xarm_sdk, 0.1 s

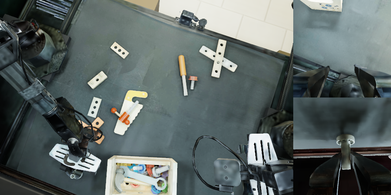R 352 -163 40, 65 0 -76, 0 100 0, 12. L 132 266 209, 3 -8 -100, -93 -38 1, 47. Camera 153 18 779, -17 -7 -98, -35 94 0
right.set_servo_cartesian([351.6, -162.7, 39.5, 179.9, 40.2, -179.8])
right.set_gripper_position(171)
left.set_servo_cartesian([131.6, 266.0, 208.5, 179.6, -4.9, -67.7])
left.set_gripper_position(656)

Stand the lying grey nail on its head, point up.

right.set_servo_cartesian([350.6, -164.7, 36.4, 180.1, 39.8, -179.7])
right.set_gripper_position(0)
left.set_servo_cartesian([137.8, 256.2, 209.7, 179.4, -3.9, -66.5])
left.set_gripper_position(667)
